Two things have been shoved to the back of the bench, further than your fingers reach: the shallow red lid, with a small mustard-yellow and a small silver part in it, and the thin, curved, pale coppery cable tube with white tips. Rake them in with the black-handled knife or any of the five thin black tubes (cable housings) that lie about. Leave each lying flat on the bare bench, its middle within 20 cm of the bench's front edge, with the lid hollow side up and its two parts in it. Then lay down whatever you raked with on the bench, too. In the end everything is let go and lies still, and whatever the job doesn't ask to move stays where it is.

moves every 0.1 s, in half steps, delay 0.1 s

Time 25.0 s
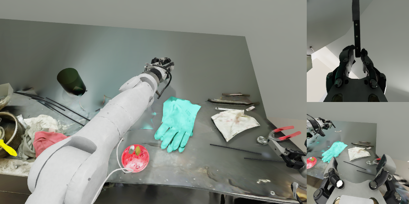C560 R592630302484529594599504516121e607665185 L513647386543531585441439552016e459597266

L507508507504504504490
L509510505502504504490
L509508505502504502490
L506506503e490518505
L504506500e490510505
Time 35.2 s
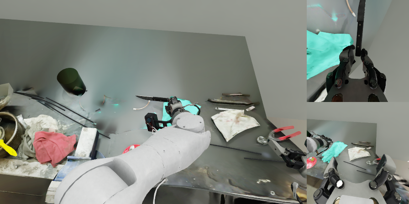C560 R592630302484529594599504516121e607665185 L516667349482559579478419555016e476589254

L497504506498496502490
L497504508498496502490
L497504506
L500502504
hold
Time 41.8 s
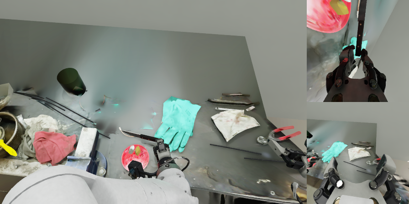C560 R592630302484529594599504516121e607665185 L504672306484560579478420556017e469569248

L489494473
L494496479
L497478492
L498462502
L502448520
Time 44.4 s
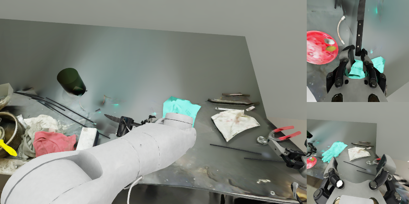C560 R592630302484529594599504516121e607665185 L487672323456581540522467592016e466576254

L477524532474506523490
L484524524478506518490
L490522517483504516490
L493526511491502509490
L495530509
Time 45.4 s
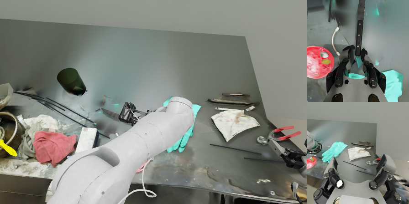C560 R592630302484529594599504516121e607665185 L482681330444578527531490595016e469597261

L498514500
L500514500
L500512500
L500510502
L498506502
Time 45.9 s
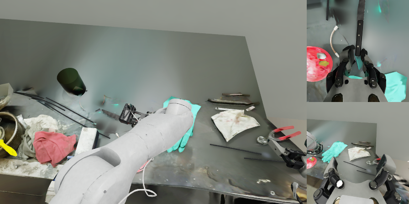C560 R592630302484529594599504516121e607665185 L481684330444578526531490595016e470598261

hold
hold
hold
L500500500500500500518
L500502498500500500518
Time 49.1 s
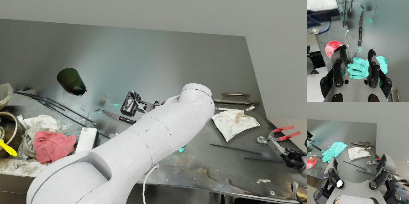C560 R592630302484529594599504516121e607665185 L488654323443578527531490595059e470580254

done
